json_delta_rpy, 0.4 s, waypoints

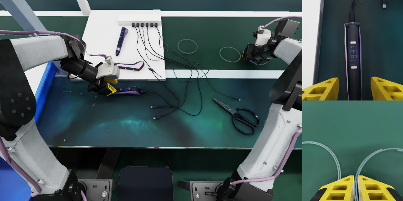R 587 -461 22, 65 -5 -76, -10 -100 -2, 4. L 371 153 60, 0 -64 -77, -100 -3 2, 36. Camera 53 -3 563, 45 1 -89, 1 -100 0

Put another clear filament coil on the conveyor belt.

{"right": {"position": {"x": 7.2, "y": -7.0, "z": -4.9}, "rotation": {"roll": -1.5, "pitch": -2.0, "yaw": -0.5}, "grip": 0.00}, "left": {"position": {"x": 0.3, "y": -0.1, "z": -0.1}, "grip": 0.40}}
